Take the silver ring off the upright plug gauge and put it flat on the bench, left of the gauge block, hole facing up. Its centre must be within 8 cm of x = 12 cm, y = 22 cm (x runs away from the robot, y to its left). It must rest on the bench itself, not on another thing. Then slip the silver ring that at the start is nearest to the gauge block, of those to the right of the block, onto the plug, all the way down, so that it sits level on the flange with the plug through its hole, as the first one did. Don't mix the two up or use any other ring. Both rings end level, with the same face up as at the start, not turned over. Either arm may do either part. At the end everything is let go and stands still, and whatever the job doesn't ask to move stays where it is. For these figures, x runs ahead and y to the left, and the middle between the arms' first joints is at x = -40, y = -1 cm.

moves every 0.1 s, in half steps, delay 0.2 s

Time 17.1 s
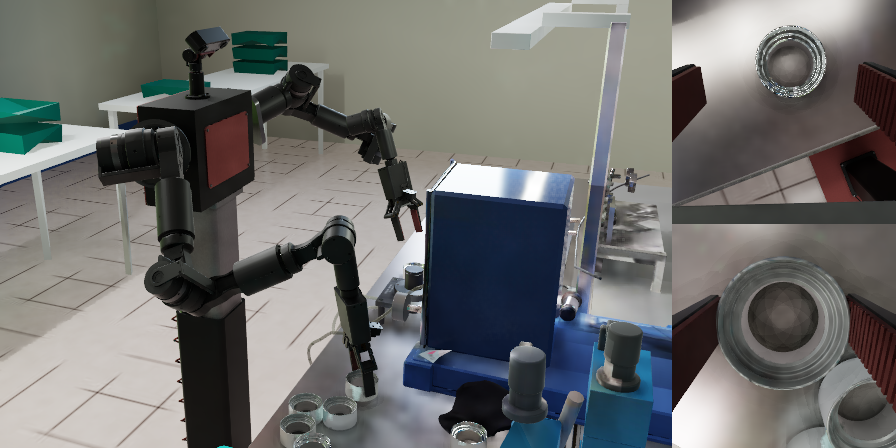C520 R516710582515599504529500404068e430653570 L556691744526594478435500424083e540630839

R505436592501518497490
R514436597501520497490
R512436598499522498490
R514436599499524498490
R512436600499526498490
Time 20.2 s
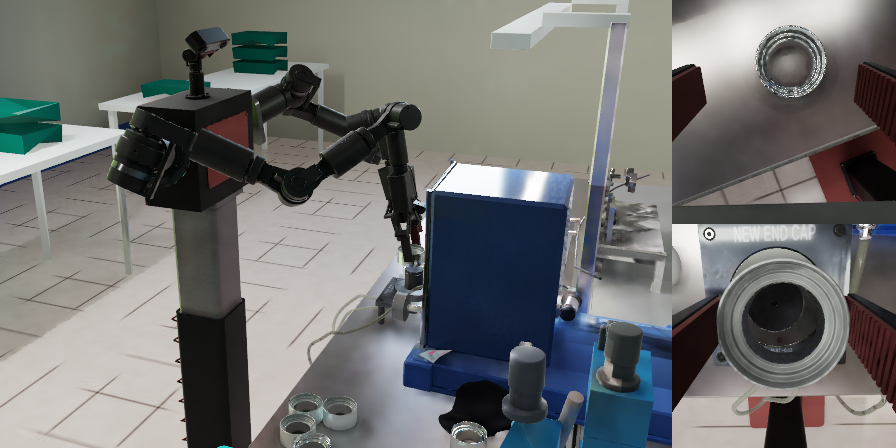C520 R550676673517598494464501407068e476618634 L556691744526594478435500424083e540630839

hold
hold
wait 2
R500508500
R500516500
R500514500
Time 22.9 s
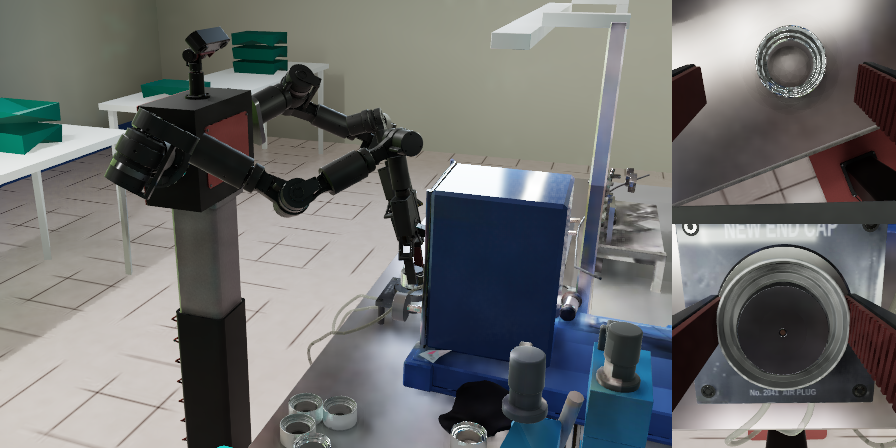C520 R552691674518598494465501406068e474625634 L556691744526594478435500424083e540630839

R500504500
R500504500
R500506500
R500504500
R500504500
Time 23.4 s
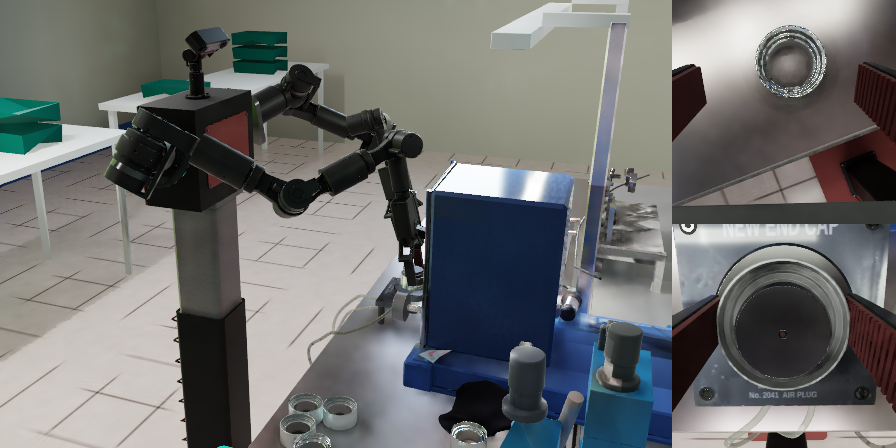C520 R552692674519598494465501406068e474625634 L556691744526594478435500424083e540630839

R500506500
R500506500
R500504500
R500504500
hold
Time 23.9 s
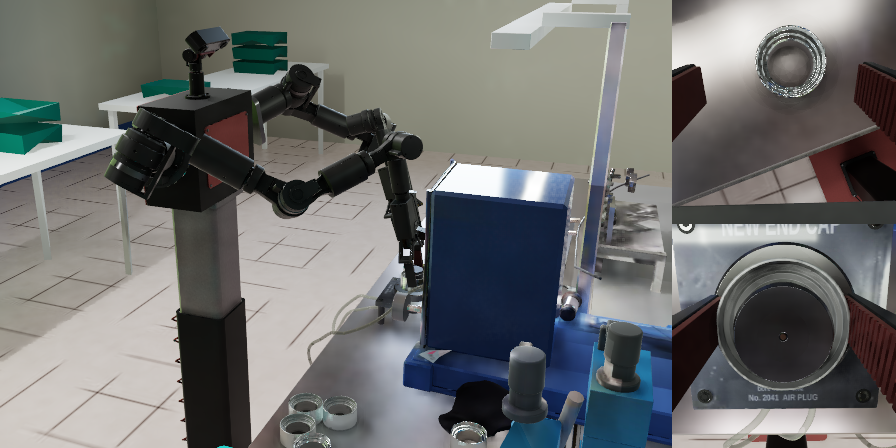C520 R553693674519598494465501406068e474626634 L556691744526594478435500424083e540630839

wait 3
R500502500498500501518
R500502500498500501518
R500504500500500500517
R500500500500500500507
R500500500
hold
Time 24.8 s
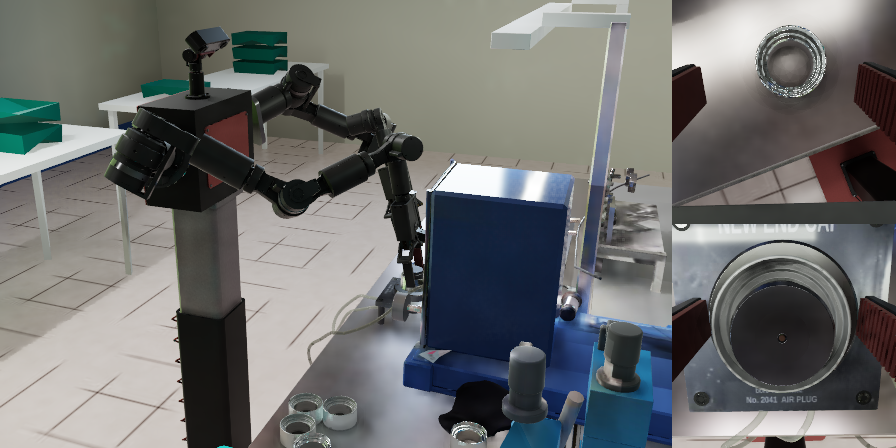C520 R552694674518598493465500406083e474626635 L556691744526594478435500424083e540630839

hold
R498476501
R498450501
R495426504
R490412508
R467412501
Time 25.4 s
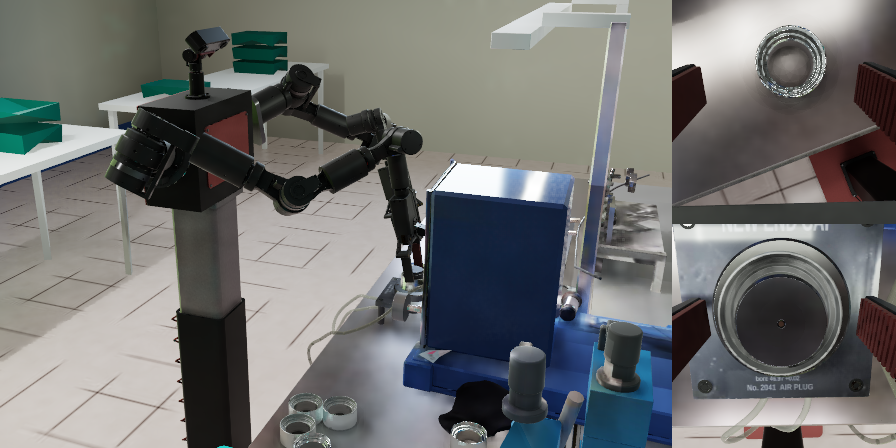C520 R551689674517598492465499406083e474624635 L556691744526594478435500424083e540630839

R444418497
R463454498
R491488499
hold
hold
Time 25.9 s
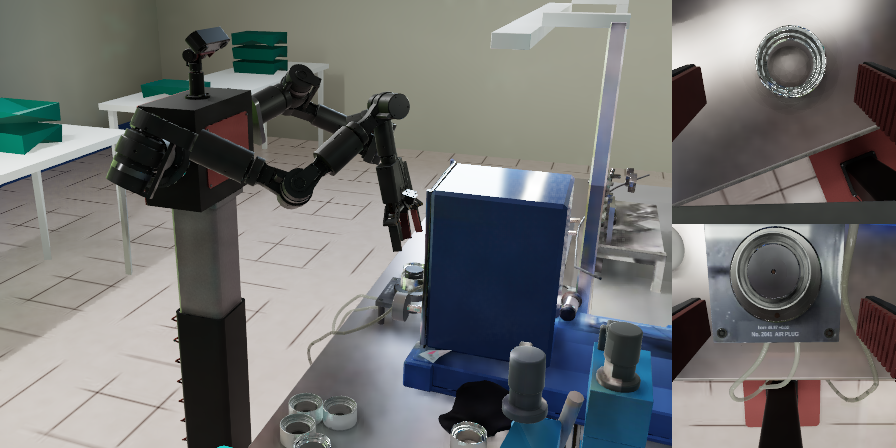C520 R543670675519598493466500406083e476620634 L556691744526594478435500424083e540630839

hold
hold
hold
hold
hold
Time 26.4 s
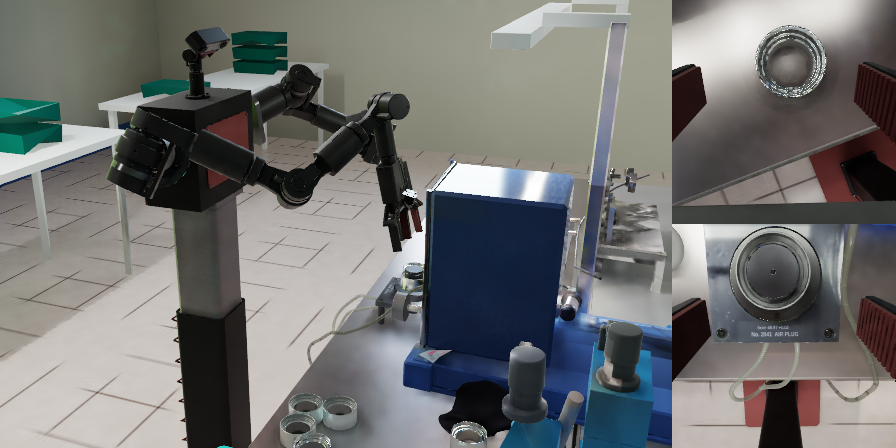C520 R543670675519598493466500406083e476620633 L556691744526594478435500424083e540630839

hold
hold
hold
hold
hold
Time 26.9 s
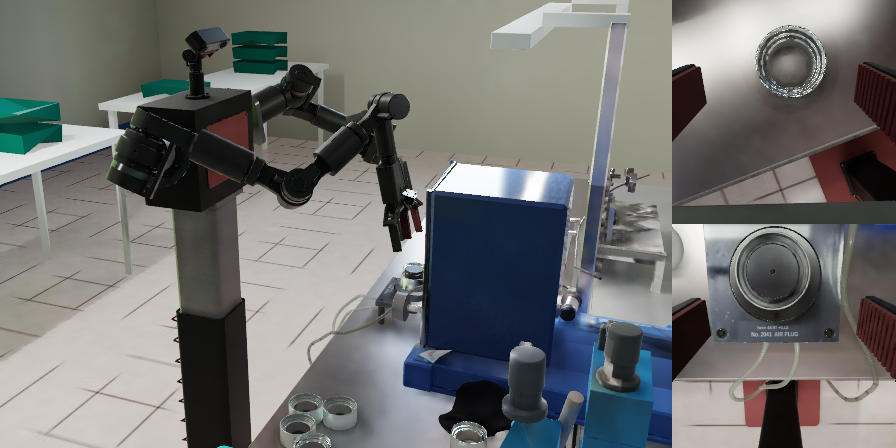C520 R543670675518598493466500406083e476620633 L556691744526594478435500424083e540630839

done
